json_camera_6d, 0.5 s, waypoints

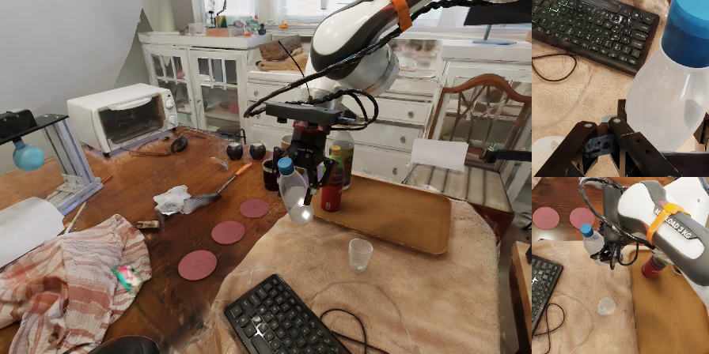R 60 43 593, -24 97 6, -83 -24 50, 53. Camera 532, -2 -85 -53
{"arm": {"position": [0.060, 0.043, 0.593], "rotation": [-0.496, -0.065, -0.866, -0.835, -0.239, 0.496], "gripper": 0.053}}

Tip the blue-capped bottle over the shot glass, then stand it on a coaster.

{"arm": {"position": [-0.030, 0.048, 0.593], "rotation": [-0.440, -0.296, -0.848, -0.805, -0.288, 0.518], "gripper": 0.013}}
